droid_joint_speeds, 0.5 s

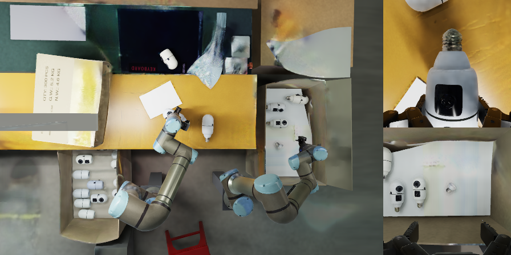R joints 23 -76 123 -137 -90 -156, 307 -627 600, 0 1 -100, -100 1 0, 87. L joints 61 -84 121 -135 -89 -92, 498 131 676, 12 -4 -99, -89 44 -13, 68. Camera 520 190 2660, -4 -8 -100, 0 -100 8

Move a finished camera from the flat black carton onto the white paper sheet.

[0.00, 0.00, 0.00, 0.00, 0.00, 0.00, 0.00, -0.23, 0.14, 0.34, -0.47, 0.02, -0.17, 0.68]
